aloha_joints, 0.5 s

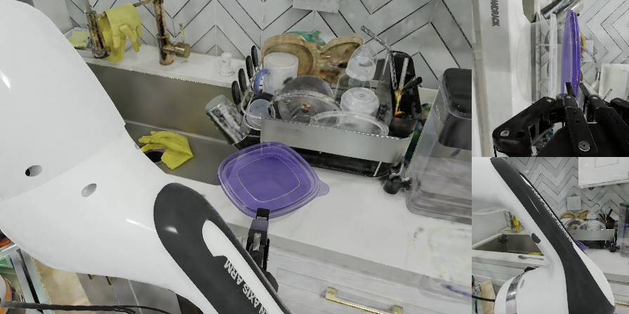R joints -34 17 -24 -139 84 79 -66, 440 -186 320, 73 68 0, 0 0 100, 11. Camera 171 -470 813, 44 59 -67, 80 -60 0
[-0.592, 0.294, -0.419, -2.418, 1.474, 1.374, -1.152, 0.13]

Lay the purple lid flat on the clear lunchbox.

[-0.592, 0.292, -0.418, -2.425, 1.476, 1.380, -1.155, 0.00]
